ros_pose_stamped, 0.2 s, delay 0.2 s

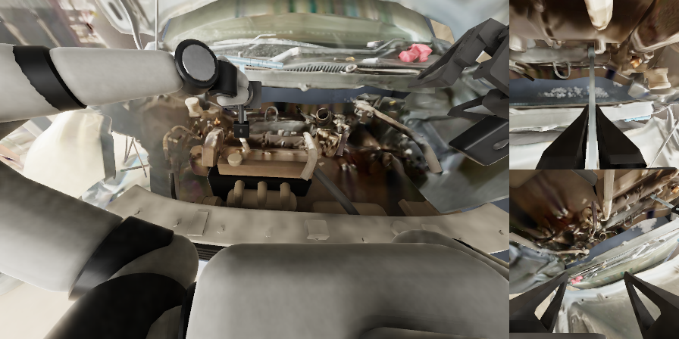R 326 -246 60, 79 3 -61, 27 88 39, 89. L 547 91 -45, 83 -1 -56, 2 100 1, 10. Base. Camera 65 62 158, 68 -1 -73, 0 -100 1
right_pose: {position: {x: 0.3257, y: -0.2455, z: 0.0604}, orientation: {x: 0.214, y: 0.872, z: 0.121, w: 0.424}}
right_gripper: {position: 0.0893}
left_pose: {position: {x: 0.5472, y: 0.0909, z: -0.0450}, orientation: {x: 0.009, y: 0.882, z: 0.000, w: 0.471}}
left_gripper: {position: 0.0103}
base: {forward: 0.0000, left: 0.0000, turn_left: 0.000}

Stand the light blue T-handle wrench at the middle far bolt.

left_pose: {position: {x: 0.5489, y: 0.0899, z: -0.0471}, orientation: {x: 0.008, y: 0.881, z: 0.000, w: 0.474}}
left_gripper: {position: 0.0000}
